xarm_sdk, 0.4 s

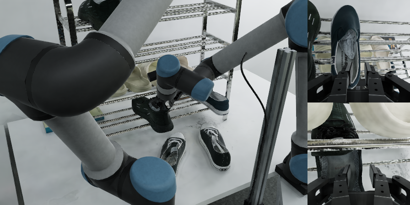R 425 43 160, 49 -25 -83, -10 -97 23, 32. L 392 132 622, 62 -18 -76, -8 -98 17, 20. Camera -544 555 787, 79 -37 -49, -42 -91 0
right.set_servo_cartesian([424.9, 43.2, 160.1, 164.5, -30.0, 2.1])
right.set_gripper_position(318)
left.set_servo_cartesian([391.9, 132.2, 622.1, 167.4, -38.7, 3.3])
left.set_gripper_position(205)

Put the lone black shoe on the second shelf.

right.set_servo_cartesian([429.2, 39.6, 150.0, 164.4, -29.7, 2.2])
right.set_gripper_position(319)
left.set_gripper_position(206)
